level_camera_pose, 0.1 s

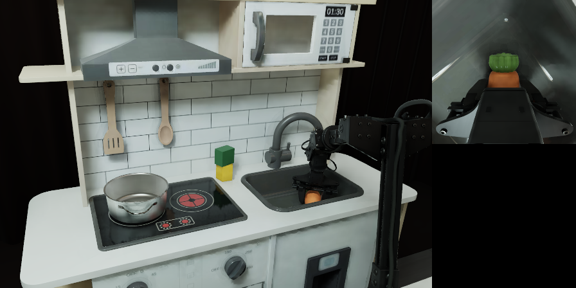R 235 414 742, 7 97 23, 96 0 -27, 36. Camera 497, 1 36 93, 100 -2 0
R559603435507597523596500473036

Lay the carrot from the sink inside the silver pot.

R558600436506597525597501474000
